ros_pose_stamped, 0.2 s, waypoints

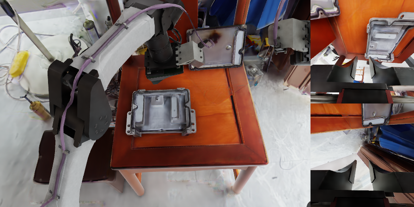R 385 -309 198, 48 29 -83, 87 -4 49, 41. L 418 59 92, 5 -12 -99, -100 1 -6, 39. Camera -21 -5 691, 49 10 -86, 0 -99 -11
right_pose: {position: {x: 0.3846, y: -0.3086, z: 0.1985}, orientation: {x: 0.666, y: 0.687, z: 0.281, w: 0.074}}
right_gripper: {position: 0.0410}
left_pose: {position: {x: 0.4183, y: 0.0586, z: 0.0923}, orientation: {x: 0.702, y: -0.709, z: 0.063, w: 0.024}}
left_gripper: {position: 0.0394}

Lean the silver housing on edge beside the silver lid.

right_pose: {position: {x: 0.3846, y: -0.3087, z: 0.1985}, orientation: {x: 0.666, y: 0.687, z: 0.281, w: 0.074}}
right_gripper: {position: 0.0418}
left_pose: {position: {x: 0.4077, y: 0.0547, z: 0.0731}, orientation: {x: 0.697, y: -0.715, z: 0.042, w: 0.047}}
left_gripper: {position: 0.0391}
